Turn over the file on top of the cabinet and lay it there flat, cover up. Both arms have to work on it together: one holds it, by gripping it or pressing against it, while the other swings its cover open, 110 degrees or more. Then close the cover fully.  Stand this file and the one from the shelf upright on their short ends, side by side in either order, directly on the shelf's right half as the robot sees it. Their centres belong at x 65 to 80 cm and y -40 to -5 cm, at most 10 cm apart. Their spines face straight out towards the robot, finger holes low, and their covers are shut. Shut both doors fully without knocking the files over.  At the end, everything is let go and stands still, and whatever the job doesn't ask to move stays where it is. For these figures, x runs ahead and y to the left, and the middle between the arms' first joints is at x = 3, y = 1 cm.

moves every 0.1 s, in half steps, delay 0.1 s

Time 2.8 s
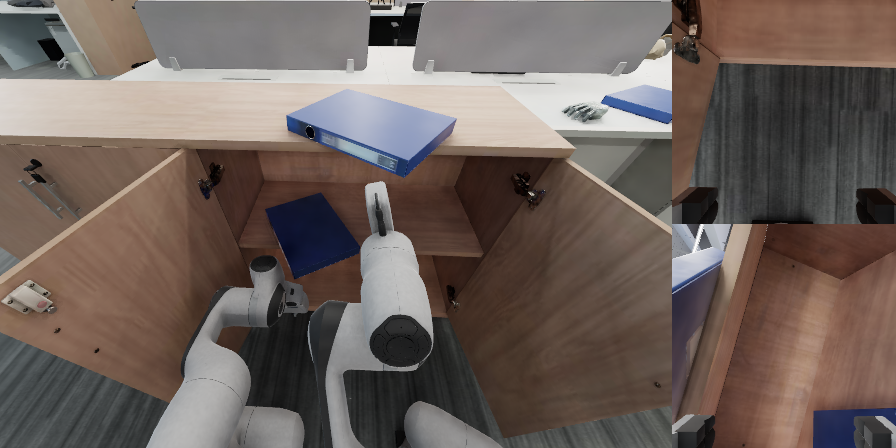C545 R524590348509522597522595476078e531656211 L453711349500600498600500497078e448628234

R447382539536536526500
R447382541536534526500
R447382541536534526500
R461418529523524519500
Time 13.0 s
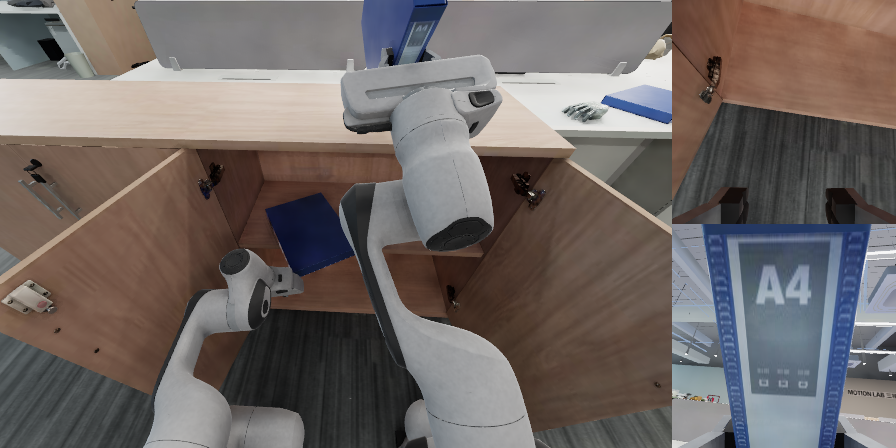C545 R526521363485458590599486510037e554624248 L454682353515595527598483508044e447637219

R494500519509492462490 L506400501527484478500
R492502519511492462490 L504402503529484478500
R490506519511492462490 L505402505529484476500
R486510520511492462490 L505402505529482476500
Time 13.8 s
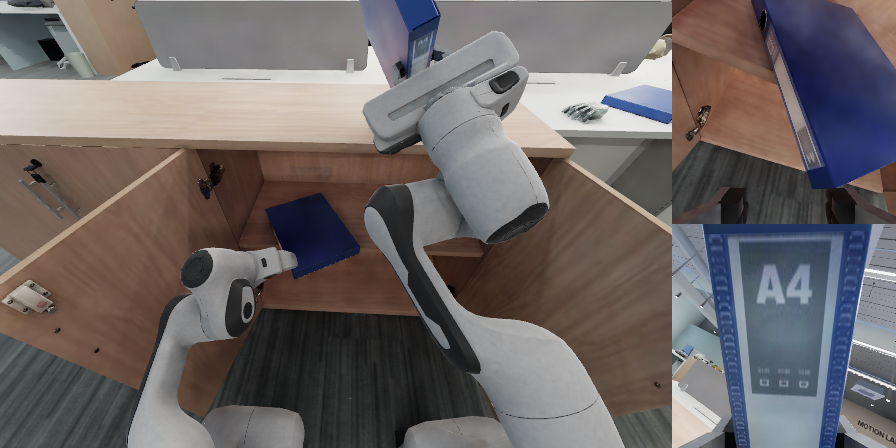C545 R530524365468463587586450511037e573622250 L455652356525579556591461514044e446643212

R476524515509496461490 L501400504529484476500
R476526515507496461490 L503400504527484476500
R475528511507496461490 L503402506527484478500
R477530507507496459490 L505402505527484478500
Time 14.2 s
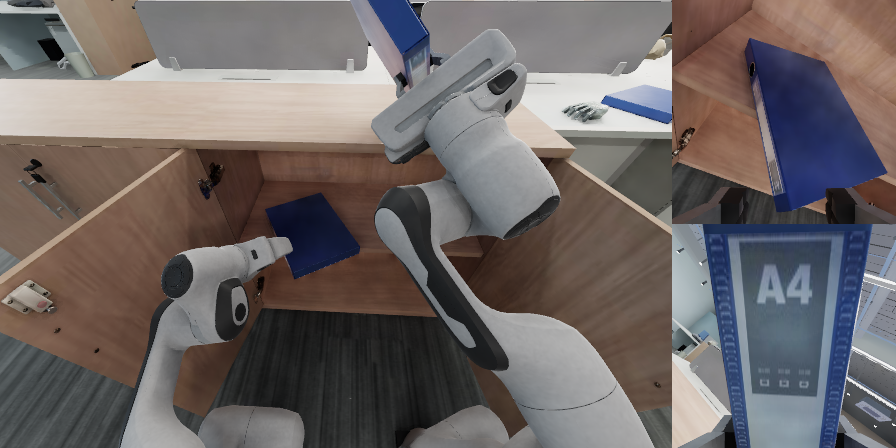C545 R531527368462467586577437510037e580622251 L455639358527569567586452514044e446645211

R478534501509496459490 L507402505527484478500
R479536497509496459490 L507402505527484478500
R481538494509496459490 L509400505527484478500
R479540495509496459490 L509400505525486477500
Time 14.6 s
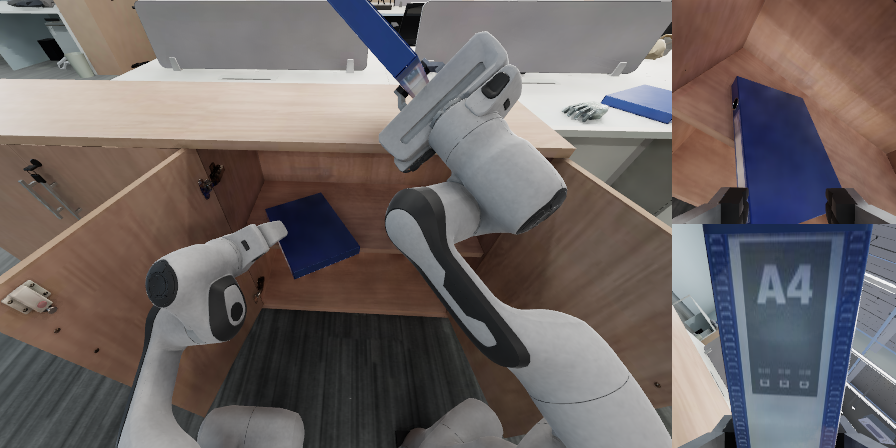C545 R532532370456473585563423508037e586622253 L456623359528555579580442512044e446645210

R479542495509496459490 L511402507523486477500
R477542495509496459490 L513402508521488477500
R477544493509496459490 L514402514521488477500
R477544493509496459490 L516402518519490477500
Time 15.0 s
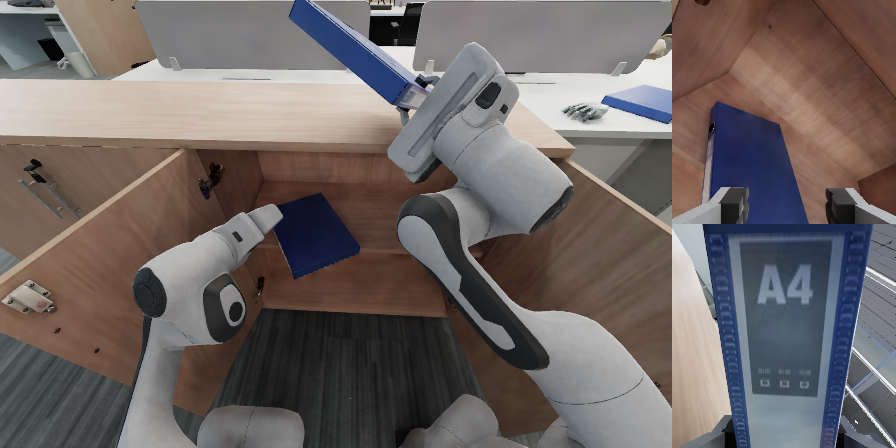C545 R533539372451480585548412507037e591623252 L457608358528541587573432508044e447645211

R476528489508496469490 L511430523512492484500
R476530489508496469490 L516430526512494482500
R477532491510496466490 L518424528512494480500
R477540493511496462490 L522410527515494478500
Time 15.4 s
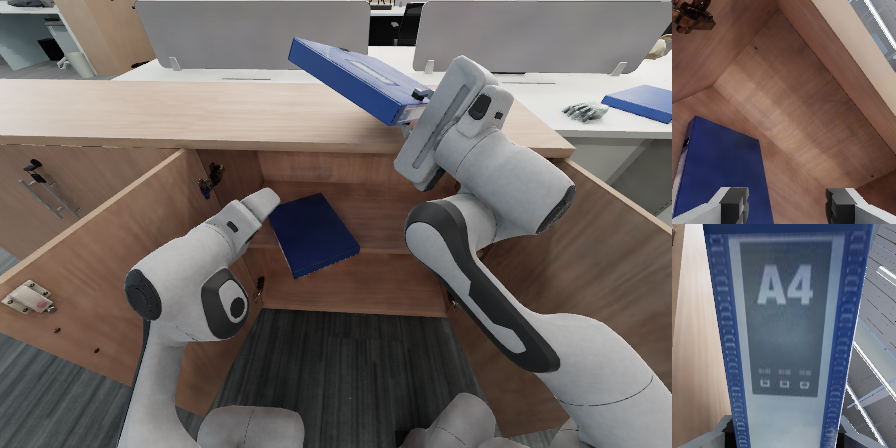C545 R534546373448488585532405506037e596624251 L460595359529529591567426503044e448643213

R477528491508496471490 L517430524510496483500
R476530489508496471490 L521426523510498483500
R476532489510496468490 L523422525510498481500
R479538491511494464490 L529408524511500478500
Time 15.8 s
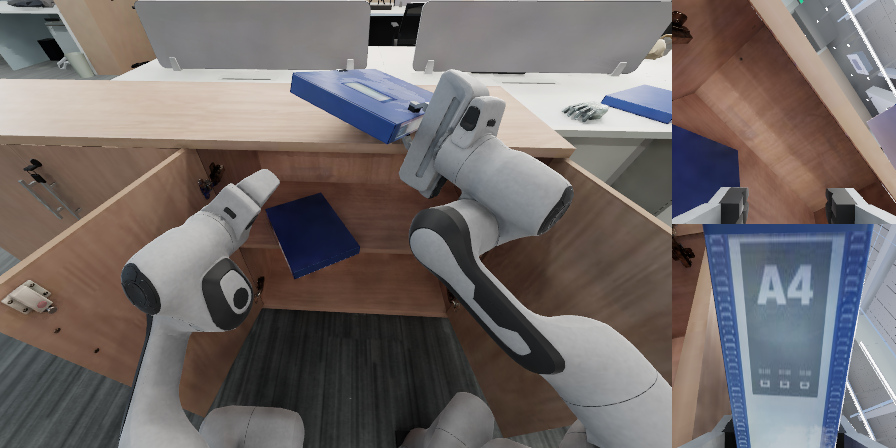C545 R535552374447494585518402505037e599625251 L462585360529521593561421499044e448640216

R476528489511494472490 L525428523508500481500
R476526489509494477490 L527424525508500481500
R476522487508496481490 L530420526509502479500
R476522487508496481490 L532412526511502478500
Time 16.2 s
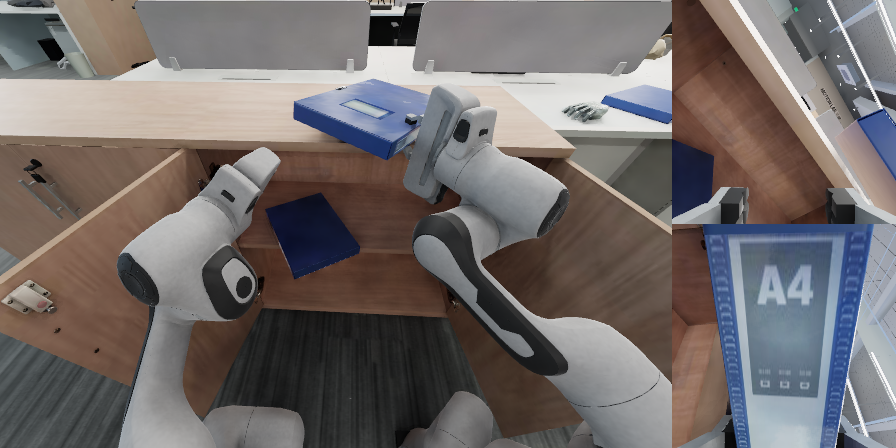C545 R535558375446499584508400504037e602626250 L466575360531515594555417495044e449637219

R476516485508496485490 L527426525508502481500
R476510485509496489490 L525432525508502483500
R476504485509496491490 L521440523506502483500
R476502485507496495490 L519444522506502485500
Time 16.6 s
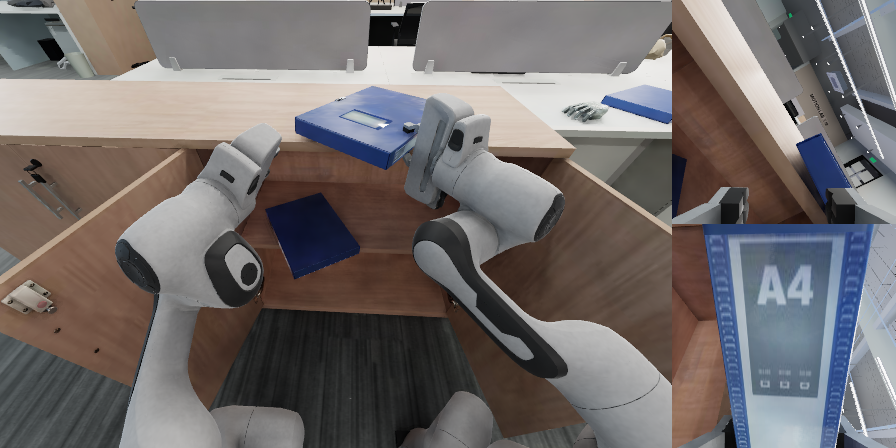C545 R535562375446501584502400503037e603627249 L470565361533508594549413490044e449634223

R474500485507496495490 L519452520504502487500
R474500487506496497490 L516458518504500487500
R474500487506496497490 L513464519504500487500
R474502487506496499490 L511470519503500490500
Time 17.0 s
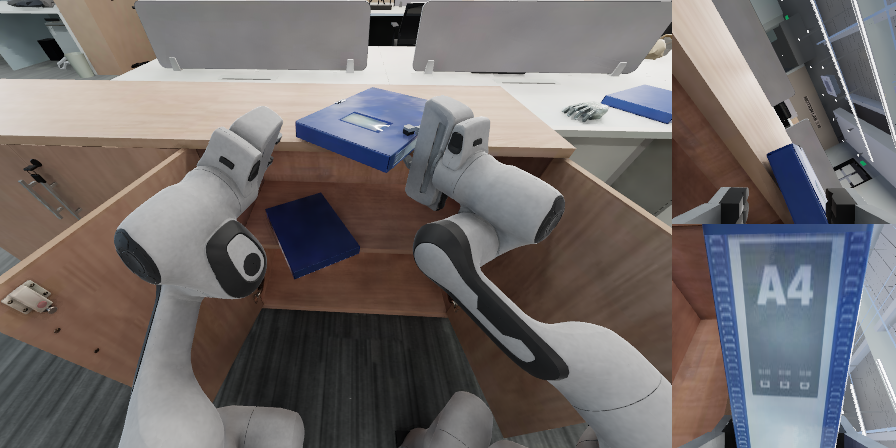C545 R536563375446502584501400503037e604627249 L472558362534504594545412488044e450632226

R472502488506496499490 L508472517503500490500
R472504489506496499490 L508474517503500492500
R472504489506496499490 L508472517503500492500
R472502489504496499490 L508478517503500492500
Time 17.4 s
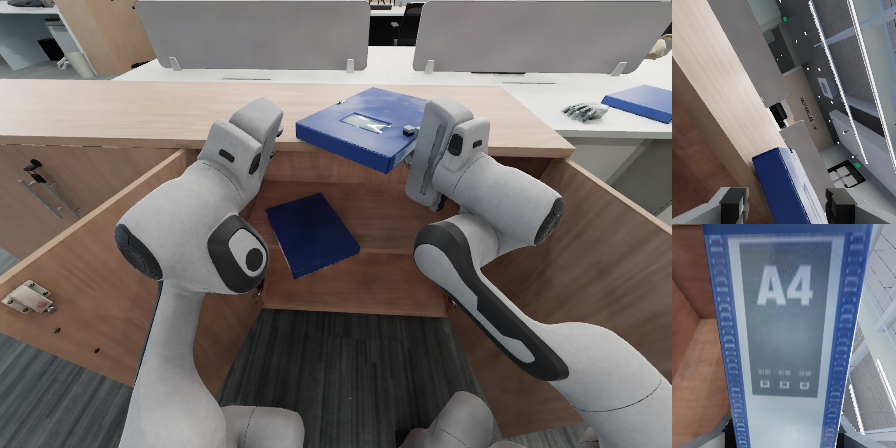C545 R536563375446501584500400502037e604627248 L473555362535502594543411486044e450631228

R472502489 L504484518501500492500
R472500489 L502488516501500494500
R472500489 L502490516501500494500
R474500489 L502492514
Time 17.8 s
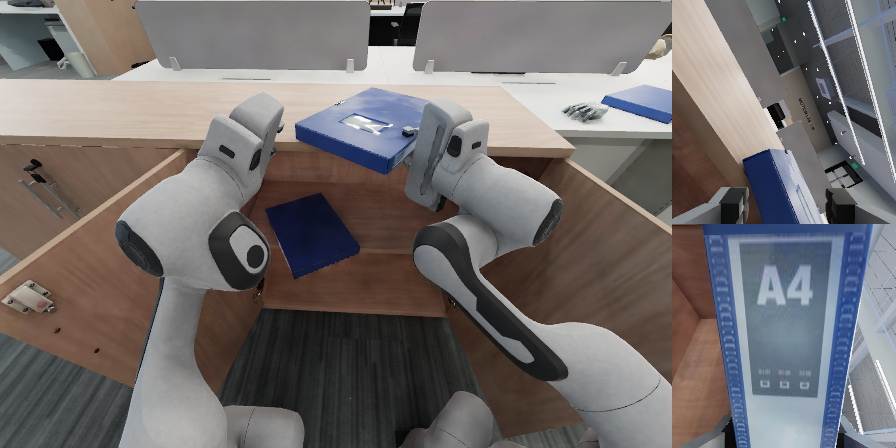C545 R535564374445501584500400501037e604627249 L474554362535501594542410485044e450631229

R481498492 L502492514
R489496495 L502494512
R497494496 L501496510
R502494498 L501496504
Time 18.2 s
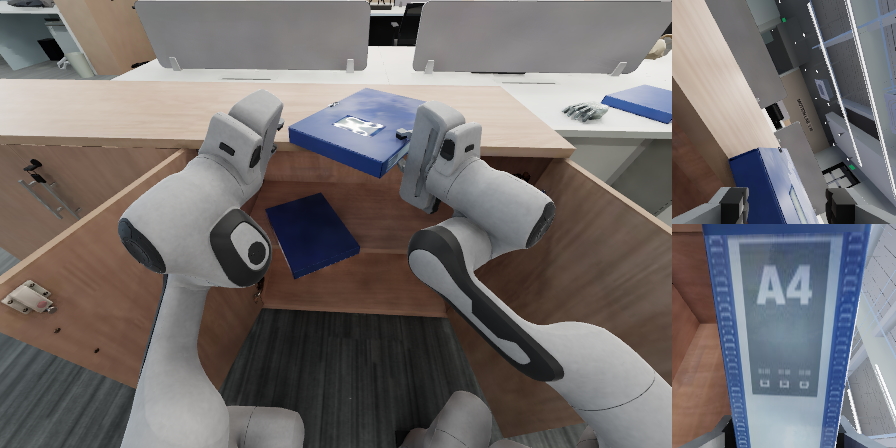C545 R532564374444500583500400500037e604628249 L474553364535500594540409485044e451630230

R502496500
R502496500
R502496500
hold
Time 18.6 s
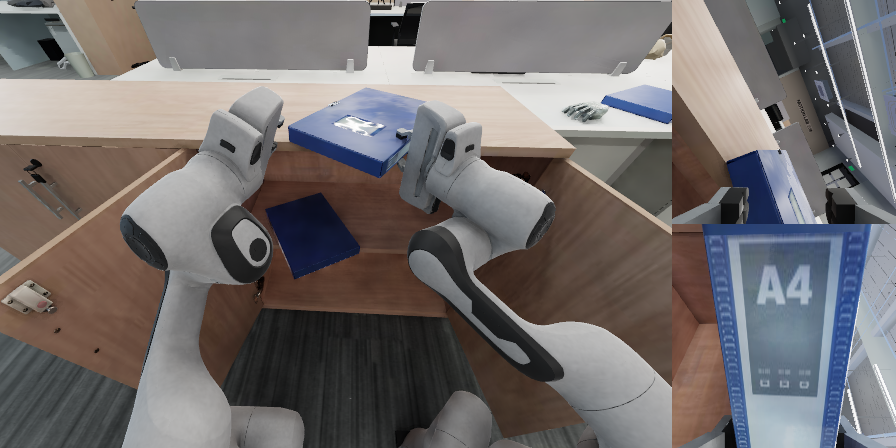C545 R532564373444500583500400500037e604628249 L474553364535500594540409485044e451630231

hold
hold
hold
hold
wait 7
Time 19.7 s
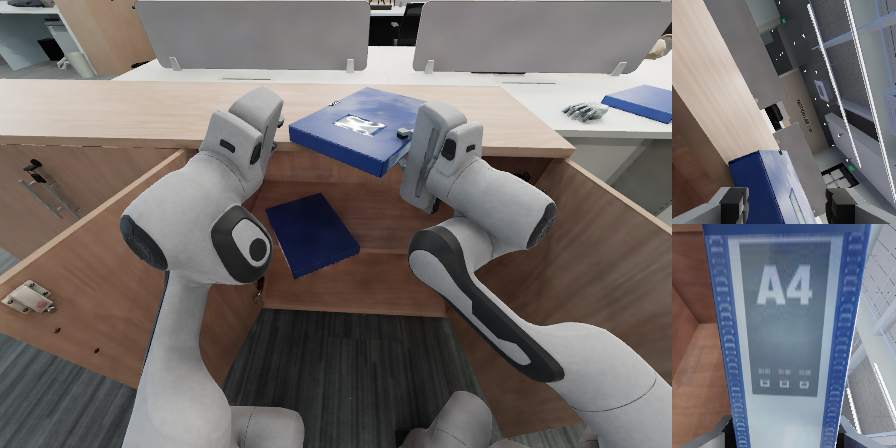C545 R532564373444500583501400500037e604628249 L474553364535500594540409485044e451630231

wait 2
R498498502500500500522
R498498502500500500522
R498498502500500500522
R498502502
R497508504
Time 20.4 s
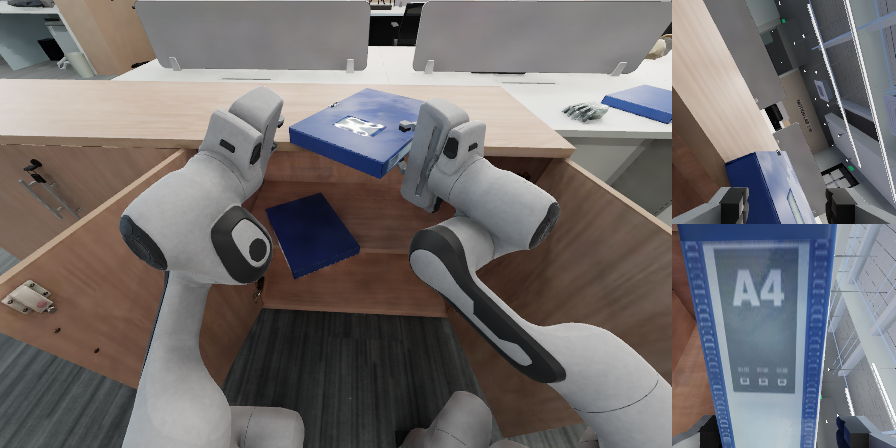C545 R533562373444499583501400500058e604628249 L474552364535499594539409485044e451630231

R497510506 L500504500
R497510506 L500504500
R514510482 L500504500
R531508456 L500504500
R546508432
R557508410
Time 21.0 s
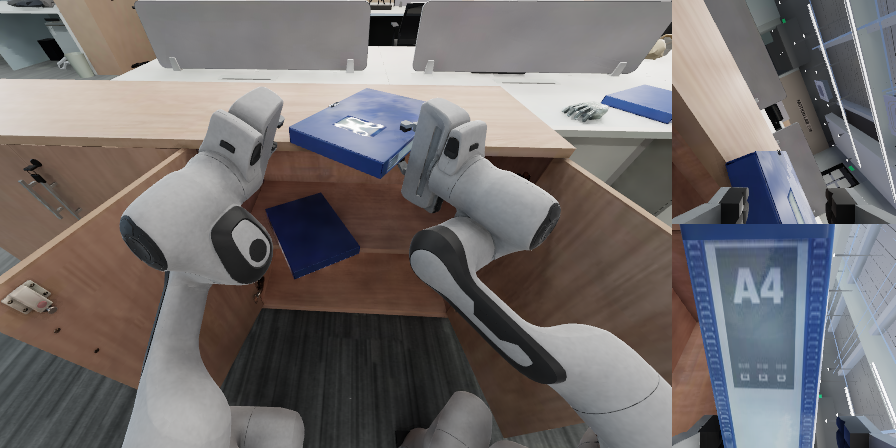C545 R534562372445499583501400499058e605628247 L474553364535500594539409485044e451630230

R538514408496500497500
R513520418491500493500
R491524431489500493500
R476524443487500492500
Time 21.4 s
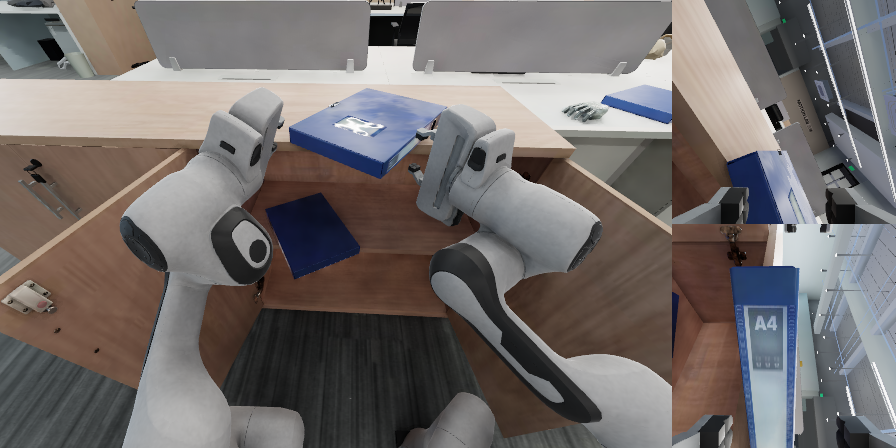C545 R538562361445501584499400501058e608631240 L474553364535500594540409485044e451630230

R483520462491500495500
R489516479494500497460
R495512491496500499460
R496512499496500499460
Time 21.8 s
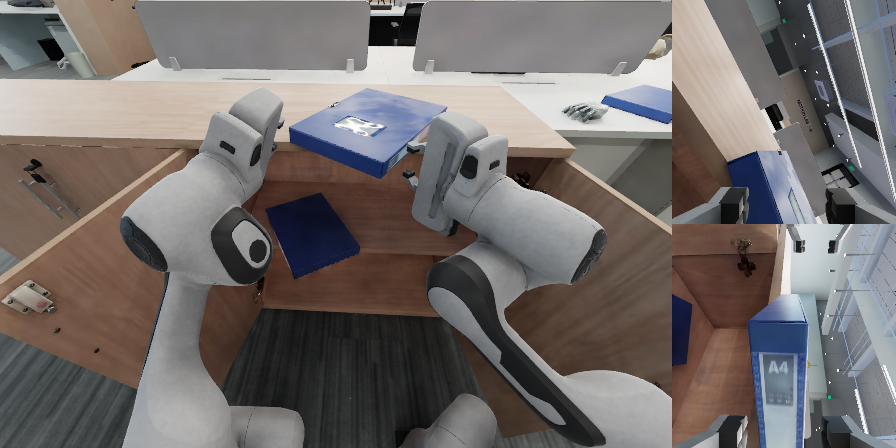C545 R534563357445506583497400505031e607632236 L474553364535500594540409485044e451630230

R492508501498502500480
R487506506
R483506508
R483504510
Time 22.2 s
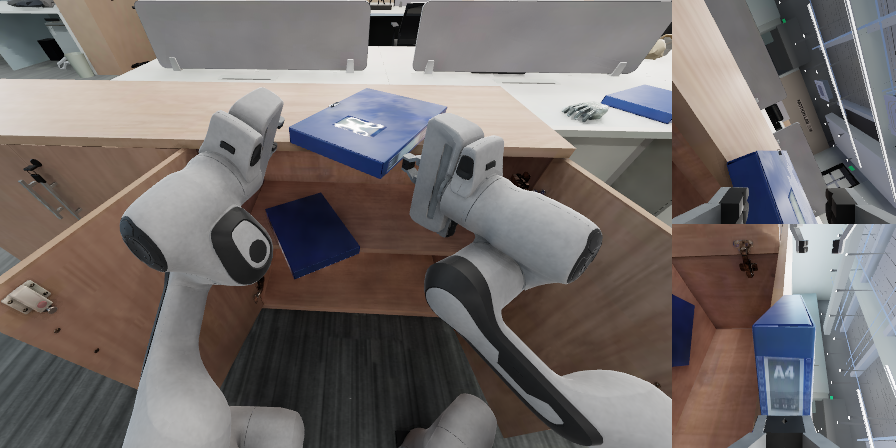C545 R533564357445507583496400506000e607632237 L474553364535500594540409485044e451630230

R485500512
R485496512
R485494512
R489492509
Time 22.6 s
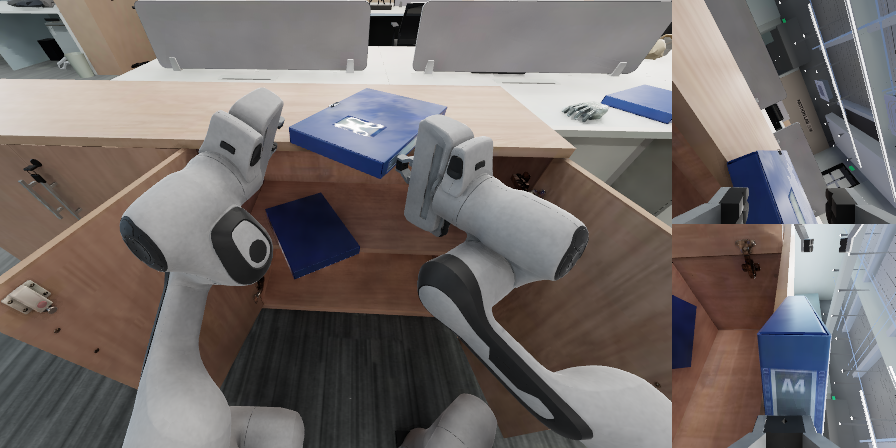C545 R530566359445508583496400507000e606631238 L474553364535500594540409485044e451630230

R495490507
R499488504
R498490502
R498490502
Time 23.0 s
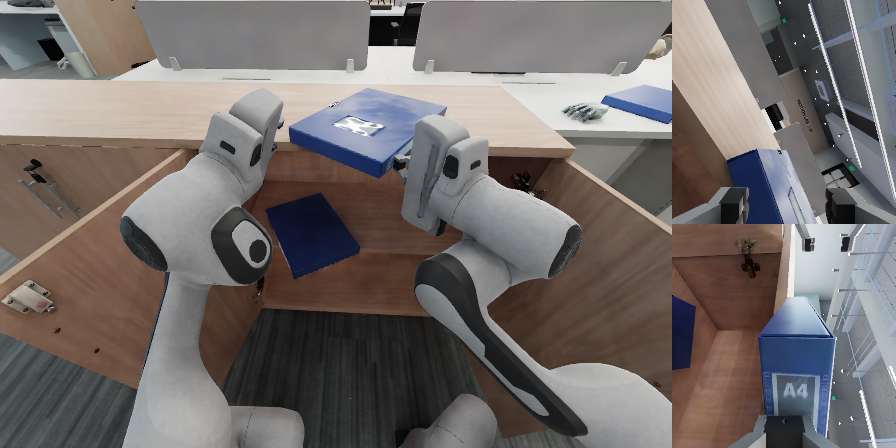C545 R530566359445508583496400506000e605631238 L474553364535500594540409485044e451630230

R498490502
R498490502
R498492502
R500496502
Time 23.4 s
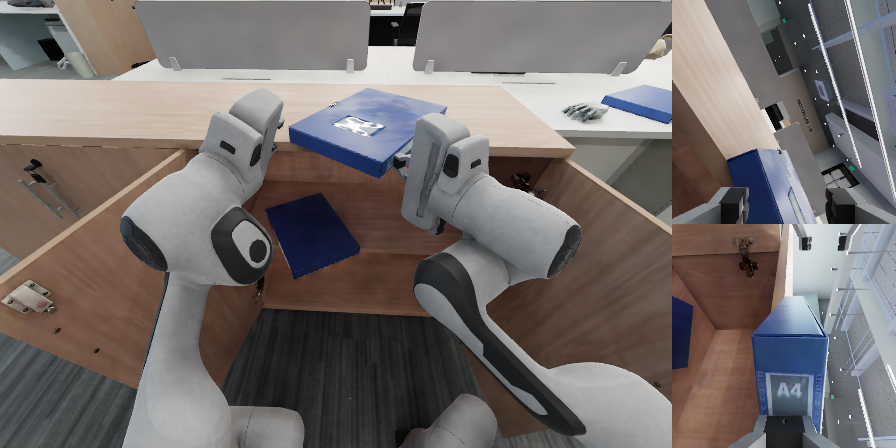C545 R530565359446507584496400506000e605630238 L474553364535500594540409485044e451630230

hold
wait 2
L495500523
L490500544
L484500567
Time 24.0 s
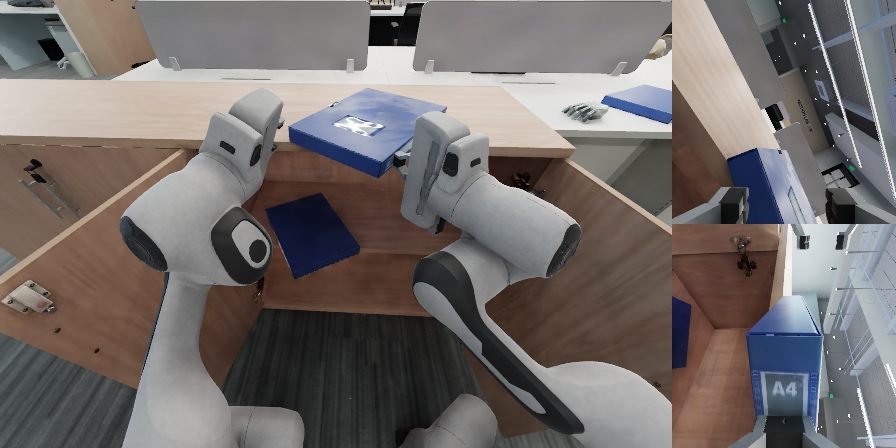C545 R530564359446507584497400506000e604630238 L473553365535500594539409485044e451630231

L483498583
L484492593502502502500
L488482592504504503500
L493476573506504503500
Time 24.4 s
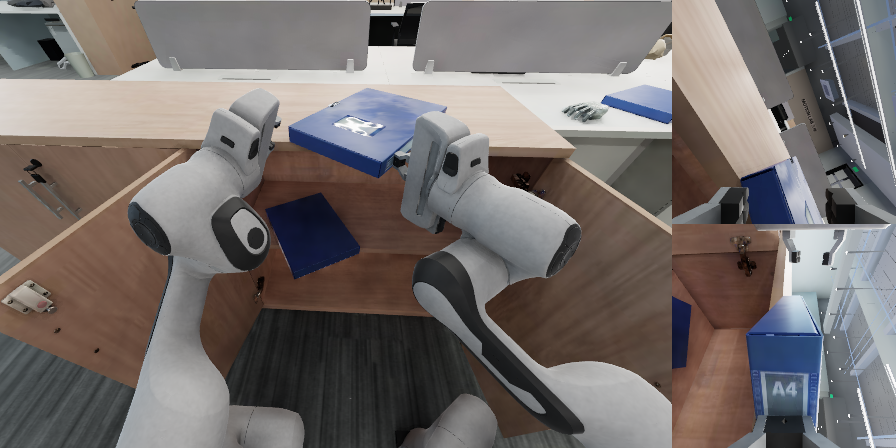C545 R530564359446507584497400506000e604630238 L470557374535503594539409489044e450627236

L500472564508502503500
L503472556508502501500
L505474552508500501500
L504476544508500503500
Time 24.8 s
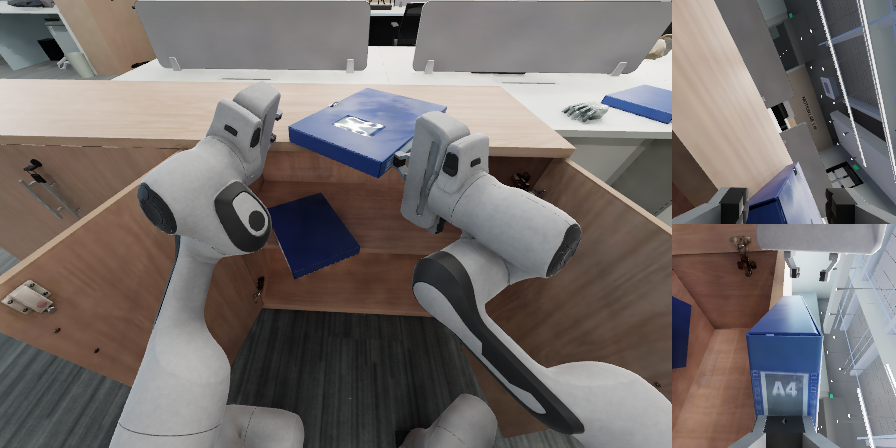C545 R530564359446507584497400506000e604630238 L470556380536503593539408488044e449625241

L503478542508500503500
L505478540508500503500
L507478539508500503500
L507478539508500503500
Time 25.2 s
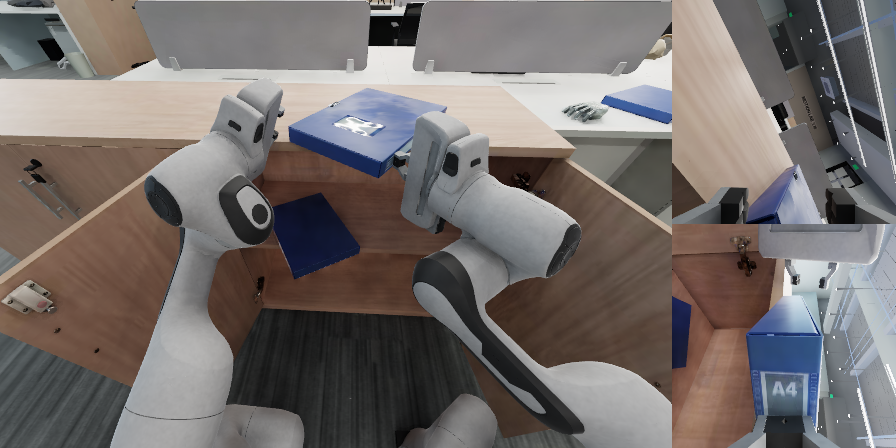C545 R530564359446507584497400506000e604630238 L471556383536503593539409488044e449624244

L507478541508500503500
L507478537508500503500
L506478533508500501500
L504480528508498501500
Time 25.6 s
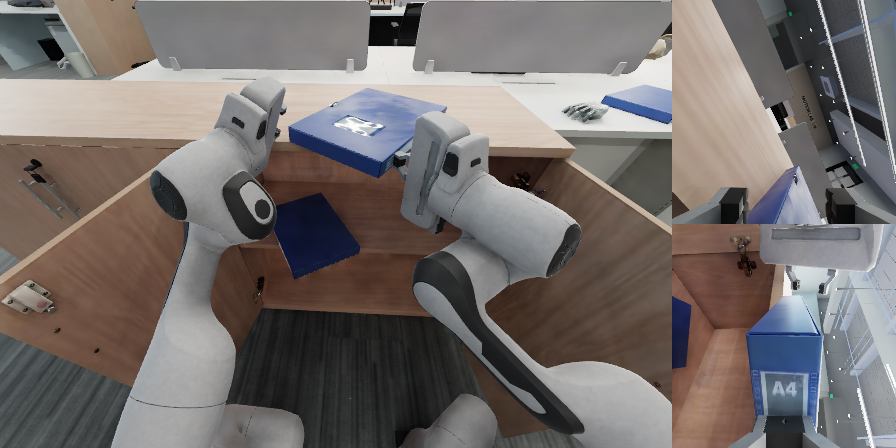C545 R530564359446507584497400506000e604630238 L472556386537503593539409488044e449624246

L503480524508498501500
L503480522508498503500
L503480520508500503500
L503484520506500501500
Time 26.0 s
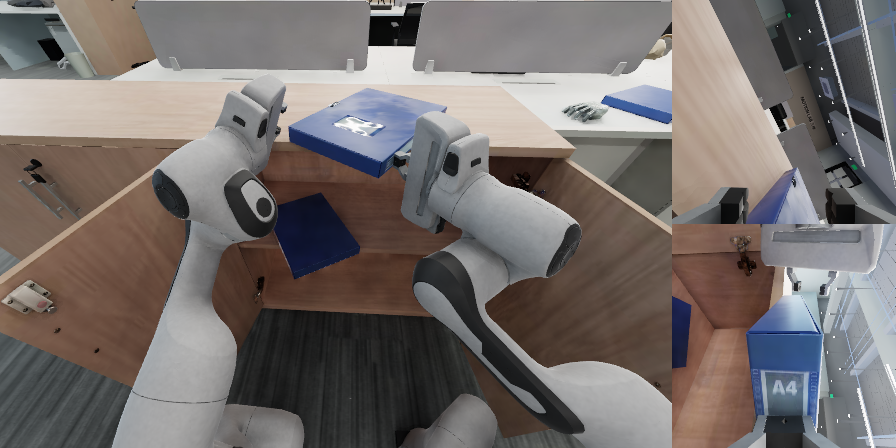C545 R530564360446507584497400506000e604630238 L472555386536502593539409487044e449623248

L502488516
L501494510
L500496502
hold
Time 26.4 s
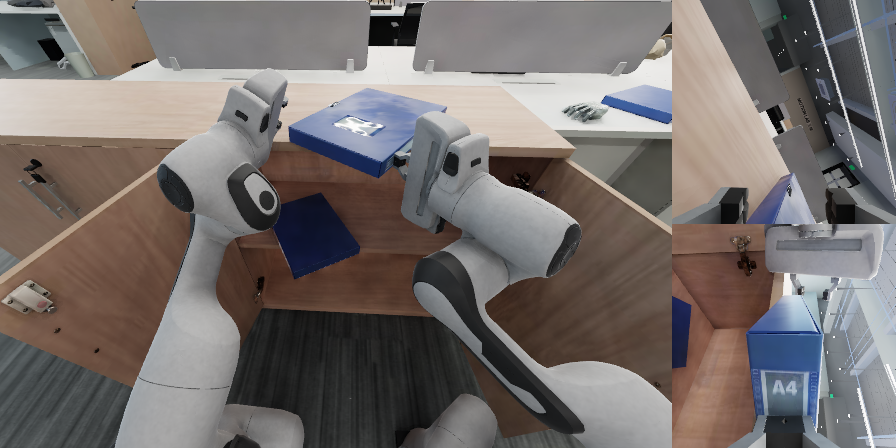C545 R530564360446507584497400506000e604630238 L472553389536500593539409485044e449623250

L499500494
L499502494
L499504494
L499504494
L499504496
L499504496
L499504494
L499504494
L499504496
L499504496
L499504496
L499504496
L499504496
L499506496
L500506498
L500506498
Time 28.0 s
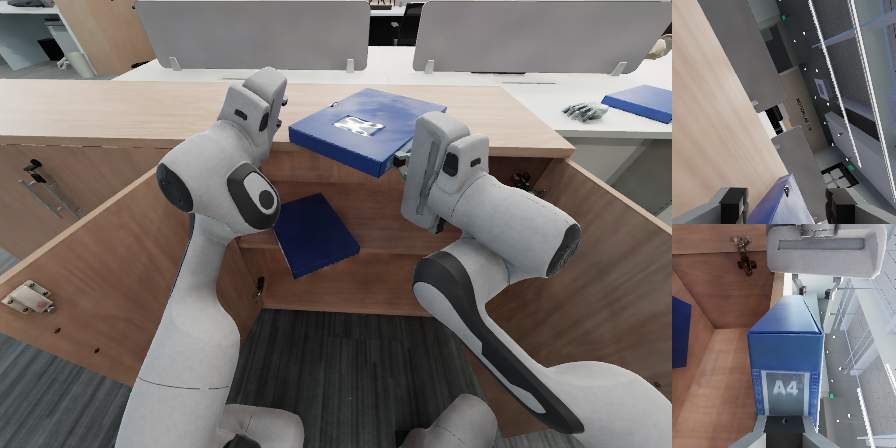C545 R530564360446507584497400506000e604630238 L472553389536500593539409485044e449623250

hold
hold
hold
hold
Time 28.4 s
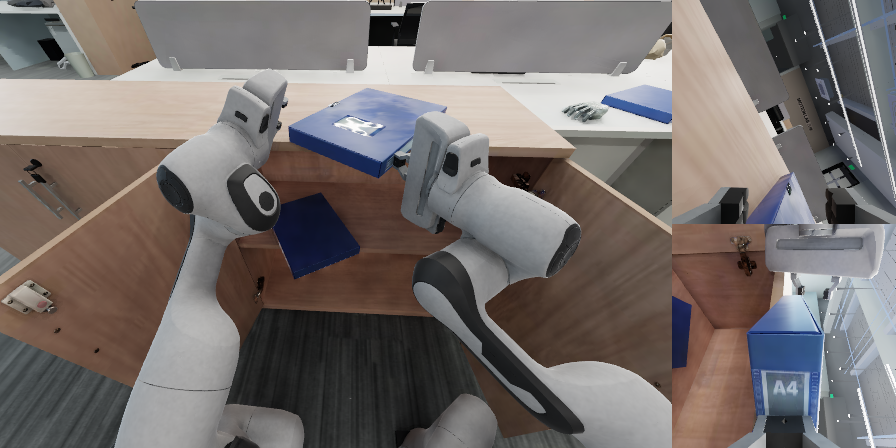C545 R530564360446507584497400506000e604630238 L472553389536500593539409485044e449623250

hold
L512498496
L521498493
L531498488
L534500485
L534500485
L531500488
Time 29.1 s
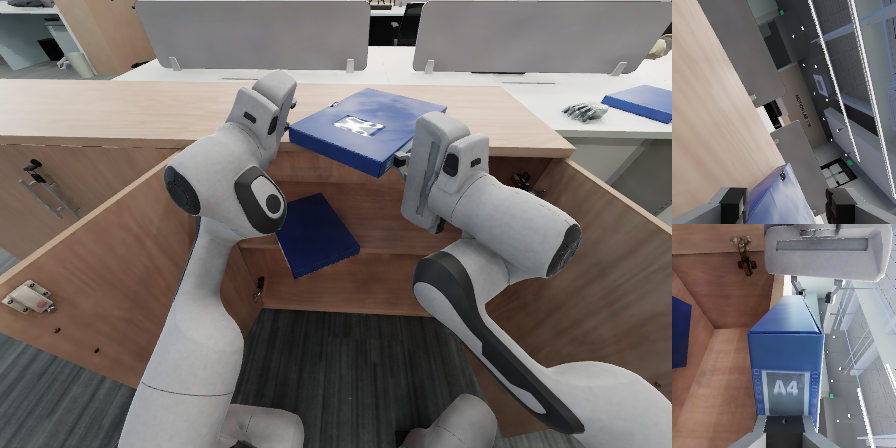C545 R530564359446506584497400506000e604630238 L477553387538500592540410484044e450623249

R494500499 L525500491
R490500499 L521500493
R486500500 L519490493
R486500502 L519478493
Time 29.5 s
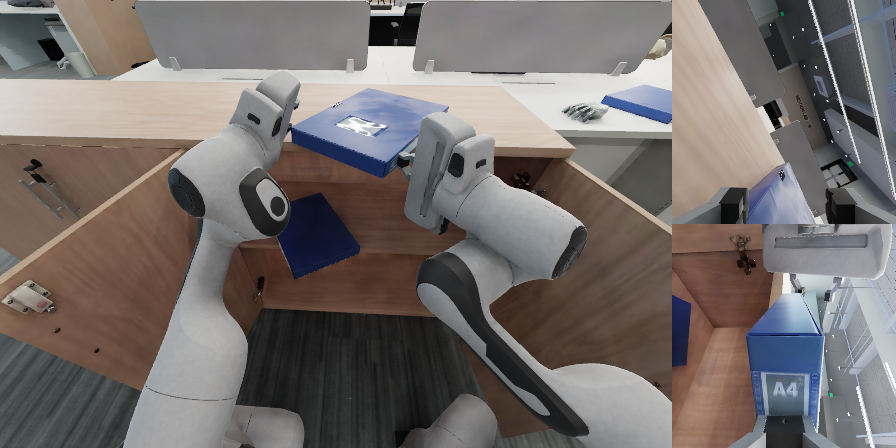C545 R531564359446506584497400506000e605631238 L478553386538500593539410484044e451623248

R486500502 L523458493
R486500502 L525438491
R486500502 L529420490
R484502502 L531410494
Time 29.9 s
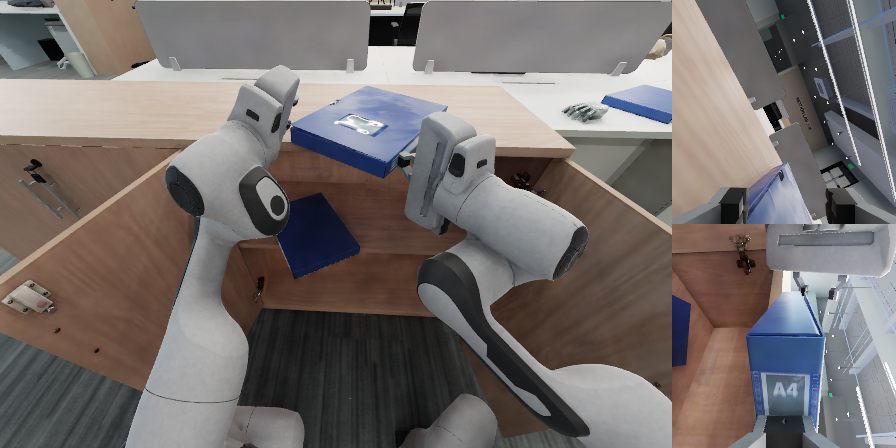C545 R532564359446506584498400505000e605631238 L478549384536500593540410484044e452623249

R482504504 L534406502
R481504507 L537406507
R481504507 L536428513
R481504507 L533450518
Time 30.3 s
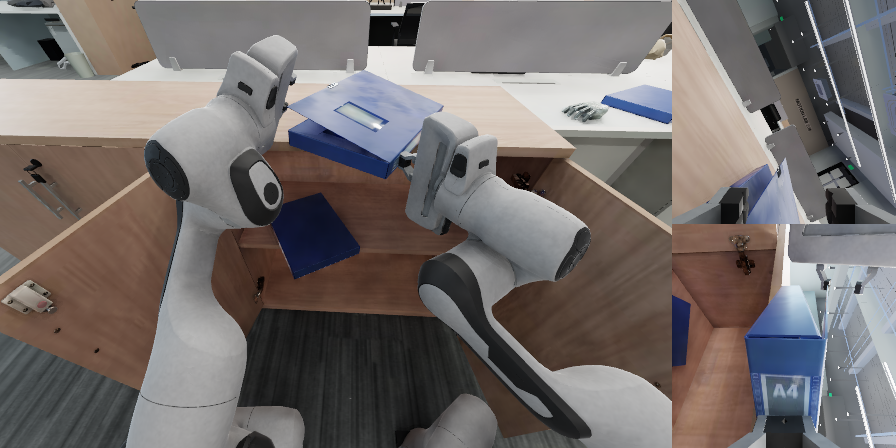C545 R532564359446506584497400505000e605631237 L479539381536500593540410484044e453622252

R483502506 L529470520
R482500504 L527482519
R482500504 L524486517
R482500504 L524488515
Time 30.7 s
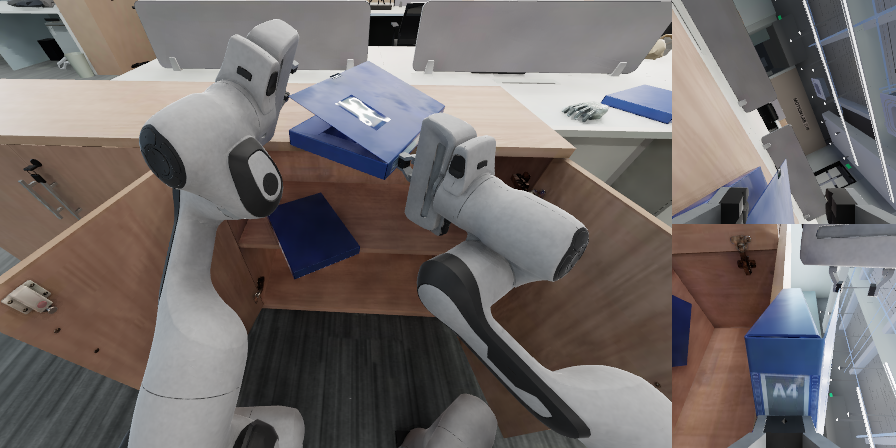C545 R532564359446506584497400505000e605631237 L480536382537499593540410483044e454622255

R484500504 L524488515
R484500504 L524488515
R484500504 L500482518498496488514
R484500504 L479474523501496478514
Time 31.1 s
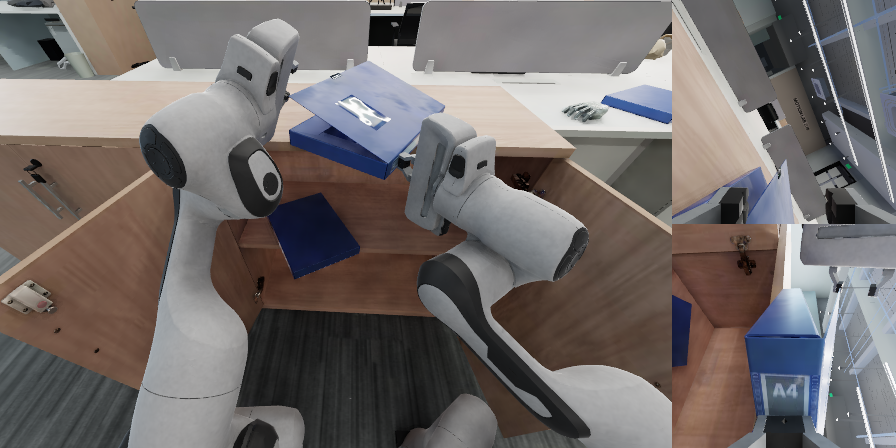C545 R532564359446506584497400505000e605631237 L480536382537499593539410483046e454622255

R485500506 L461480527503494473508
R487498506 L448486533504494471500
R495498509 L451512539505494477500
R503494508 L457538542502496482500
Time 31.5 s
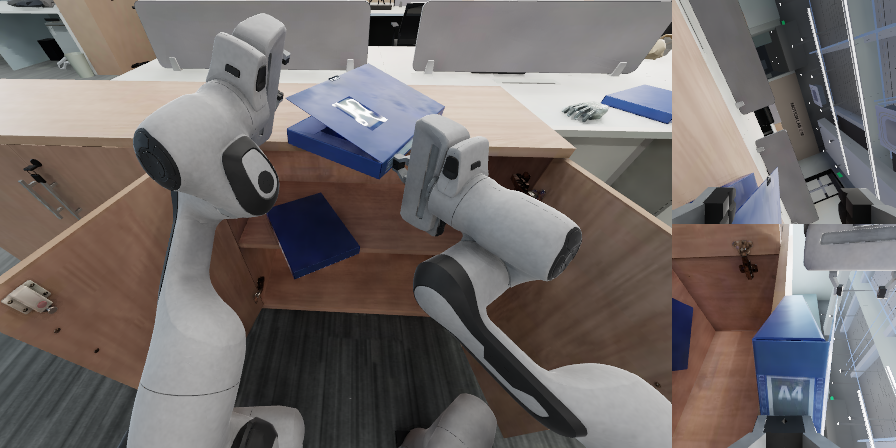C545 R529565358445507583496400506000e605631238 L476535383535495594530406483058e453622255

R509492507 L474536534501496490500
R509490505 L487524522
R509492505 L512514500
R509494505 L530512484
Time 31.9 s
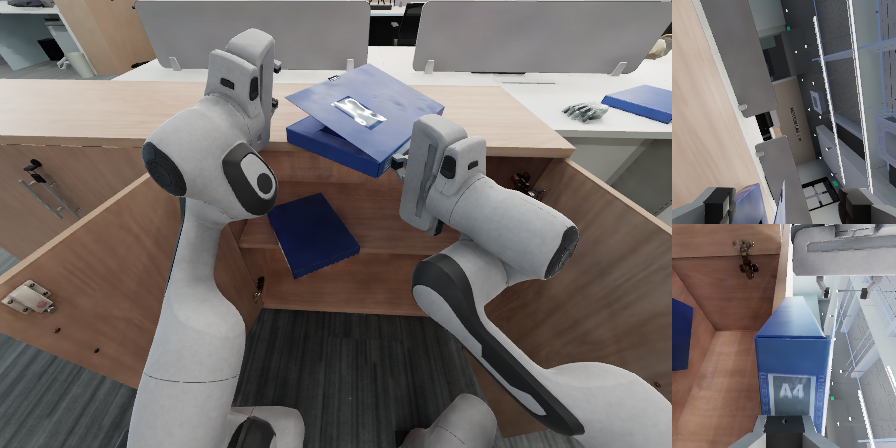C545 R529565359445507583496400506000e605630238 L472540387533494594525404485058e453622255

R506496503 L545516476
L553520471
L552522469
L550524469501496496500
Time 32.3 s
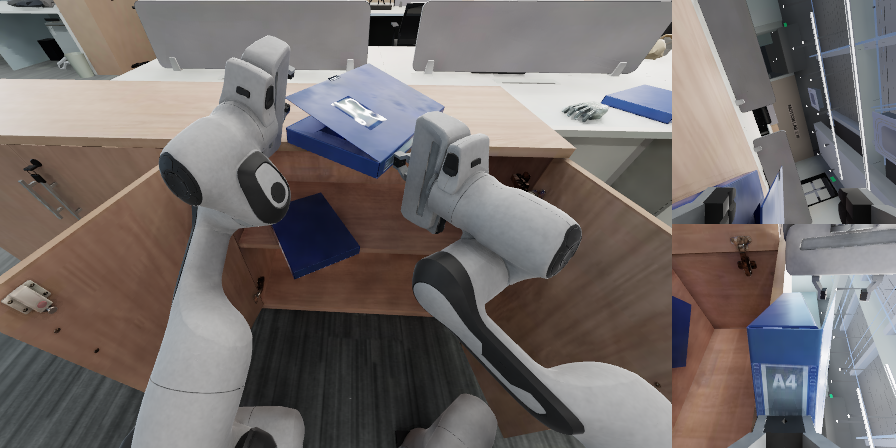C545 R530564359446506584496400505000e604630238 L480541384535493593526405483058e454622252

L528518480499494496500
L509512491500492498500
L492506501500490498460
L487500506500490498460
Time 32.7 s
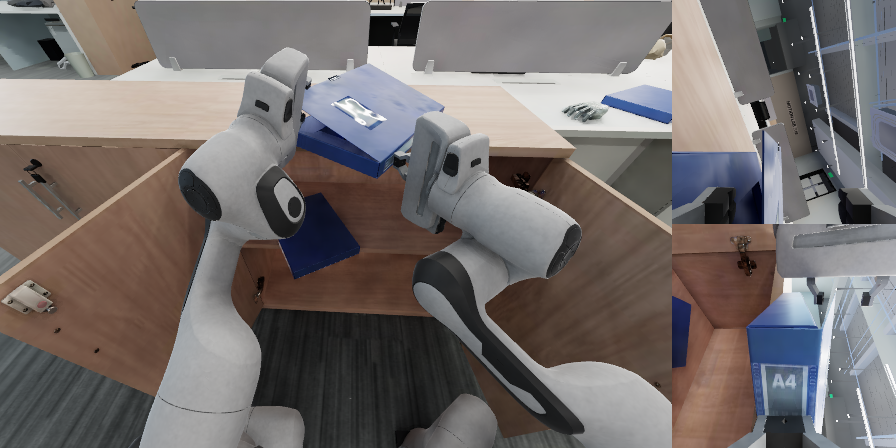C545 R530564359446506584496400505000e604630238 L486544380537492593525405482041e455623248

L489498508500490498460
L491498505502492498480
L493496505502492498500
L494496503
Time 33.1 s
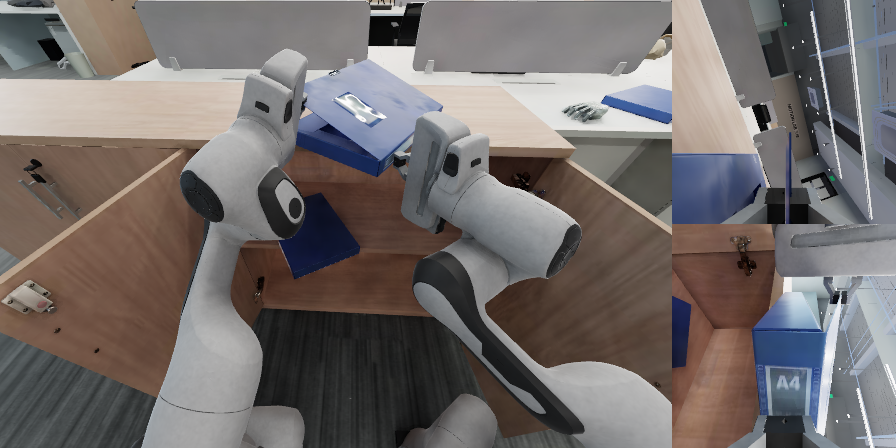C545 R530564359446506584496400505000e604630238 L485544380534492594525405483002e455623248

L496496503
R498502500 L517476490507498509498
R498502500502498502500 L537456477515500520498
L545450472517502522498
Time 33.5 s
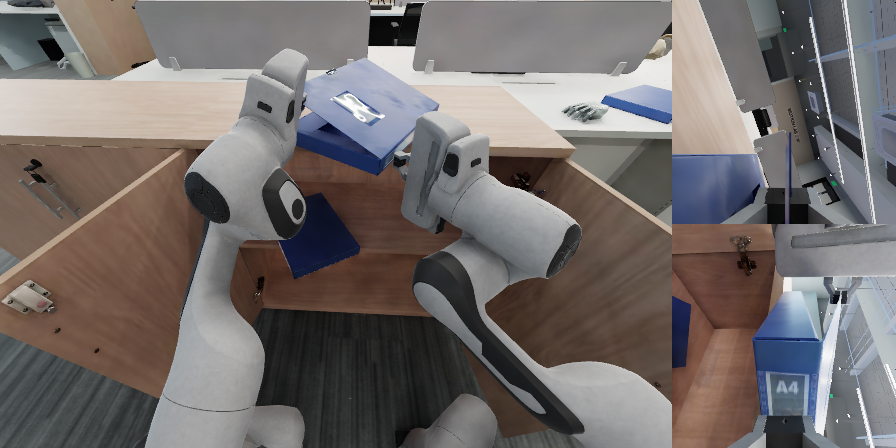C545 R530564359446506584497400505000e604630238 L486543380532491594529406481002e456623248

R496502501 L549432471520504530498
R494502501504498503500 L551420471525504537498
R492502499 L546432480520506530498
R490502499506498503500 L556428481521508534498
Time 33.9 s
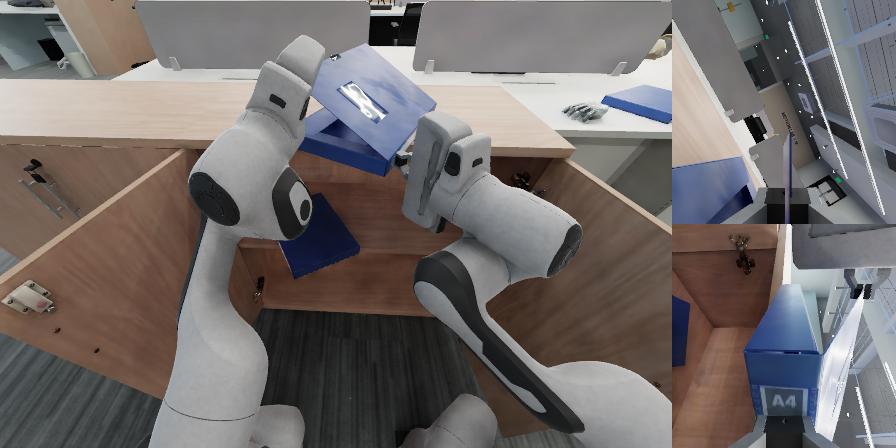C545 R530564360446506584497400505000e604630238 L489536375531486594540412474002e457623249

R488504500506498503500 L564424482523510537497
R490502499 L559438488518510530497
R488502498 L566436483519512534497
R488502498506498501500 L574434478521510538497
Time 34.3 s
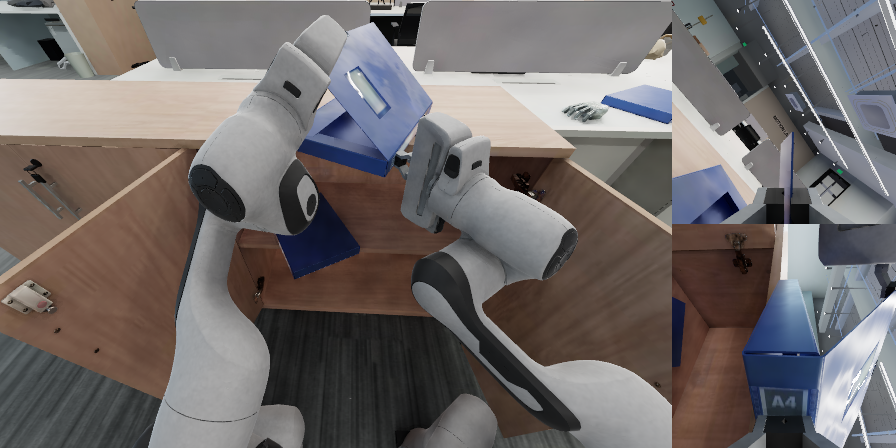C545 R530564360446503584499400503000e604630238 L495527371533481593554424465003e458623252

R488500498504498501500 L564446484516510530497
R488500498506498503500 L572444479516512532497
R490498497506498503500 L576444476519512538497
R490498499506498503500 L587444469524510543496
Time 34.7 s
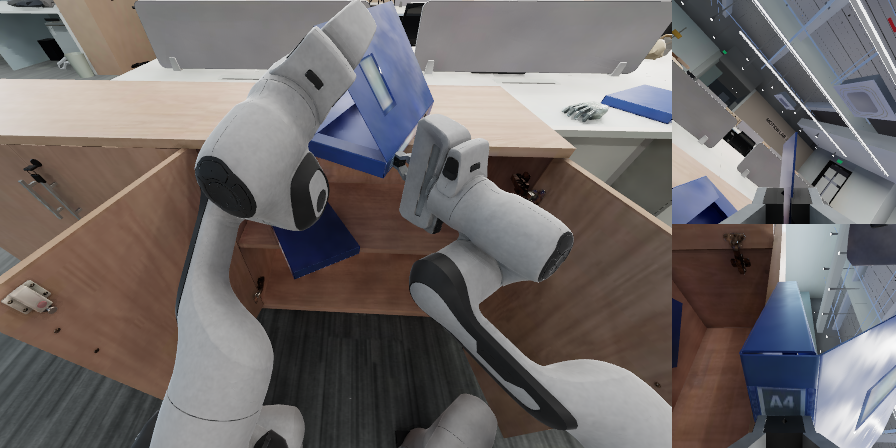C545 R530564360446501584500400501000e604630238 L501521367535477591564435459004e458622255

R490500499506498503500 L592444462526512547496
R490500499506498503500 L596452459526512547496
R490500501506498503500 L594458460526512547496
R490500501506498503500 L594466460526512547496
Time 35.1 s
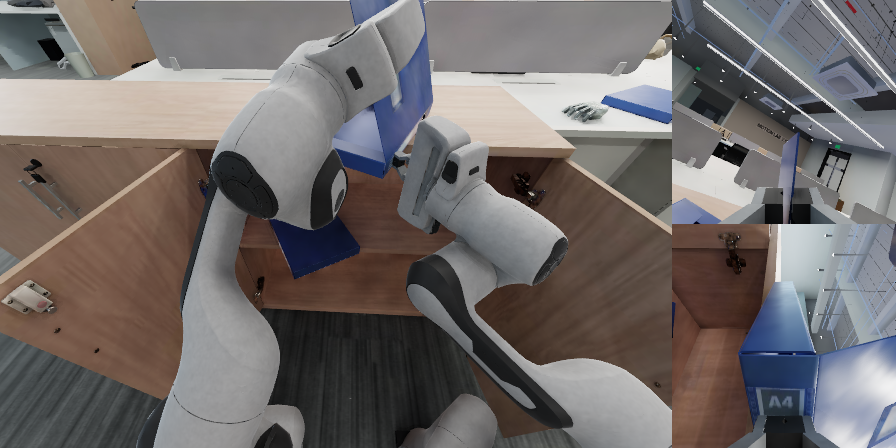C545 R529564360446498584502400498000e604630238 L513514359541473587578461451004e459622258

R490500501 L592472460526512547496
R490500501504500501500 L589478458526510547495
R492500501504500503500 L587482458526510547495
R492500503504500503500 L583488457526510545495
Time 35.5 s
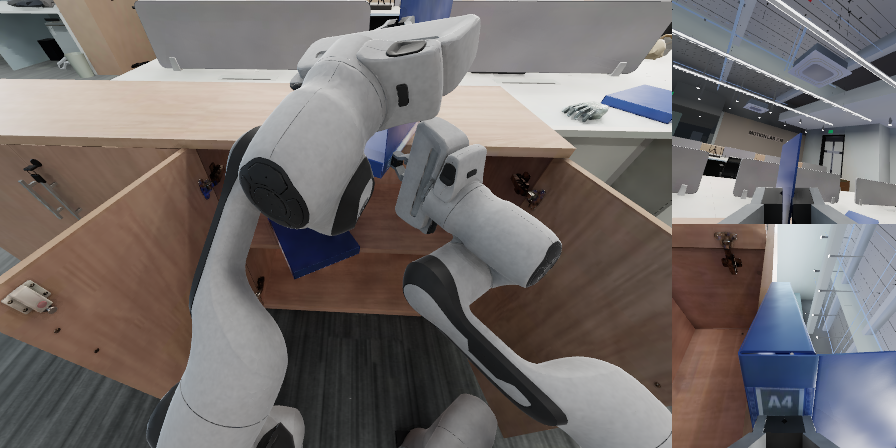C545 R529564360446495584503400496000e604630239 L524512352547472584584484448005e460622260

R492502503504500503500 L579492457526512545495
R494502503 L557492470518512532495
R494504503502500502500 L551494471518510530495
R494504503 L547494472518510528495
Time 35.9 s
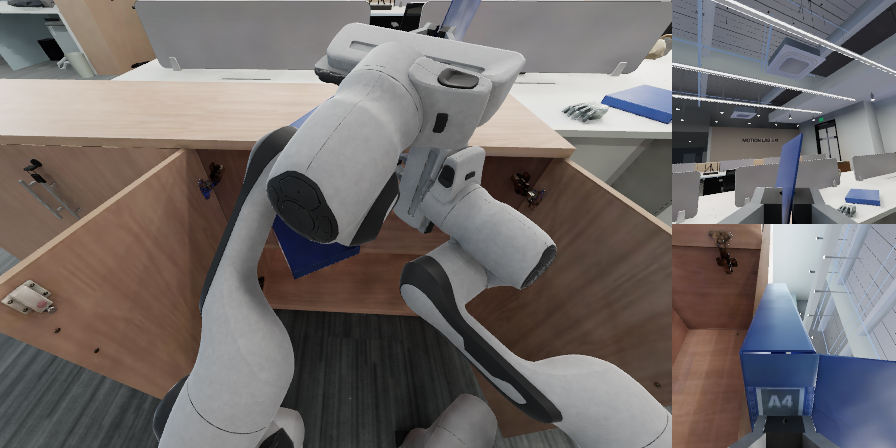C545 R528564360446492584504400493000e604630239 L535513346553472580584509447005e460622261

R494506503502500502500 L547496472518510528495
R496508503 L537494477513510521495
R495510505 L532494480513508519495
R495510505 L530494480512508517495
